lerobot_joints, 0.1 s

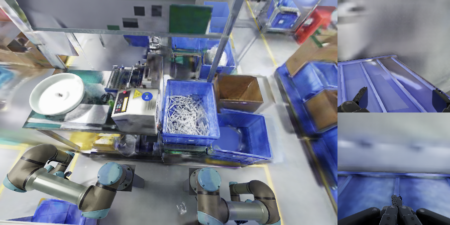R joints -181 -204 -70 0 57 89, -286 -705 117, -54 5 -84, 1 -100 -7, 0. L joints 166 -6 82 -135 -71 -101, -96 771 310, -43 -40 -81, -2 -89 45, 88. Camera -82 -46 1798, 48 2 -88, 5 -100 1
{"right_j1.pos": -180.7, "right_j2.pos": -204.5, "right_j3.pos": -69.5, "right_j4.pos": 0.3, "right_j5.pos": 57.0, "right_j6.pos": 89.5, "right_grip.pos": 0, "left_j1.pos": 165.8, "left_j2.pos": -6.1, "left_j3.pos": 81.6, "left_j4.pos": -134.7, "left_j5.pos": -71.4, "left_j6.pos": -101.4, "left_grip.pos": 100}

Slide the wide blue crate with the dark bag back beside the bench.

{"right_j1.pos": -180.2, "right_j2.pos": -203.8, "right_j3.pos": -70.6, "right_j4.pos": 0.3, "right_j5.pos": 57.0, "right_j6.pos": 90.1, "right_grip.pos": 46, "left_j1.pos": 165.8, "left_j2.pos": -6.1, "left_j3.pos": 81.6, "left_j4.pos": -134.7, "left_j5.pos": -71.4, "left_j6.pos": -101.4, "left_grip.pos": 100}
